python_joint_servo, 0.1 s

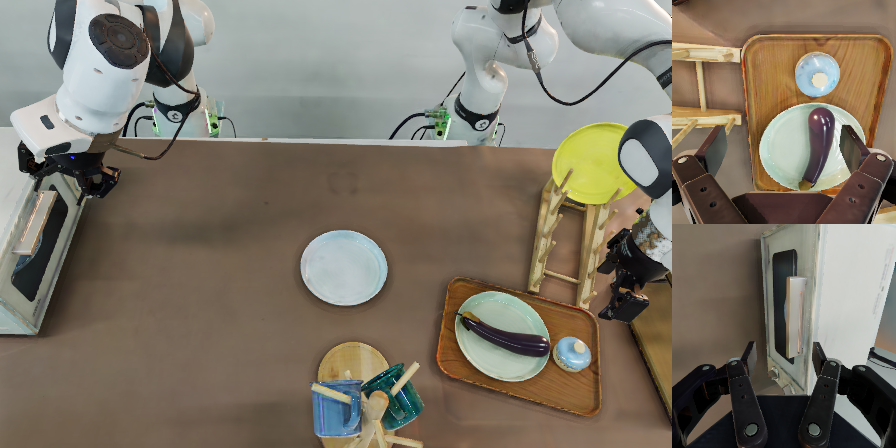R joints 4 -4 4 -114 -33 103 19, 528 -462 254, 0 -53 -85, 0 -85 53, 60. L joints -32 25 39 -89 -17 109 -59, 664 459 170, -1 0 -100, 96 -29 -1, 88. Camera 1045 -51 890, -59 6 -81, 2 100 6
right.servo_j([0.062, -0.073, 0.069, -1.991, -0.577, 1.793, 0.327])
right.gripper.move(0.060)
left.servo_j([-0.566, 0.438, 0.675, -1.552, -0.302, 1.896, -1.036])
left.gripper.move(0.088)

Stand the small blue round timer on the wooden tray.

left.servo_j([-0.588, 0.400, 0.684, -1.602, -0.277, 1.914, -1.051])
